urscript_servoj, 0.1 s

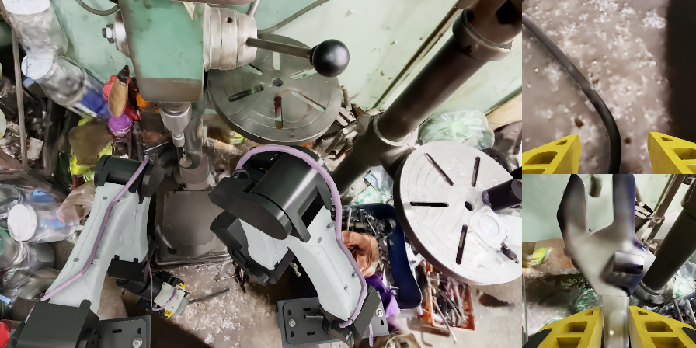R joints 47 137 21 55 68 41, 267 -158 324, 80 -50 -33, -42 -86 28, 17. L joints -13 190 56 31 40 110, 80 91 49, -32 -58 -75, -88 48 0, 44. Camera 21 39 1013, 41 -21 -89, -10 -98 19
servoj([0.8213, 2.3886, 0.3719, 0.9621, 1.1877, 0.7143]) # right
rq_move(209) # right
servoj([-0.2320, 3.3155, 0.9779, 0.5395, 0.6904, 1.9141]) # left
rq_move(135) # left

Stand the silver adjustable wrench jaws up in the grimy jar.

servoj([0.8278, 2.4097, 0.3805, 0.9558, 1.1918, 0.7521]) # right
rq_move(255) # right
servoj([-0.2320, 3.3154, 0.9779, 0.5382, 0.6904, 1.9141]) # left
rq_move(136) # left
